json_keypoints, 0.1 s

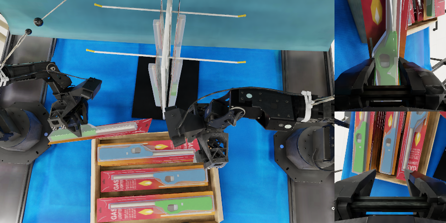R -49 -83 239, -32 29 -90, 93 26 -25, 50. L 7 248 115, -62 -32 -72, -78 12 62, 36. Camera -141 -16 916, 27 1 -96, 6 -100 1
{"right": {"points": [-10.4, -117.1, 347.5, -81.7, -91.8, 247.8, -16.0, -73.5, 230.4]}, "left": {"points": [81.6, 286.0, 201.2, -14.4, 251.2, 132.4, 29.0, 244.2, 97.9]}}

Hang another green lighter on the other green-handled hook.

{"right": {"points": [-55.3, -89.6, 350.8, -119.0, -73.2, 244.6, -53.0, -56.0, 230.5]}, "left": {"points": [85.5, 305.2, 192.3, 1.8, 255.5, 121.5, 16.9, 252.3, 108.7]}}
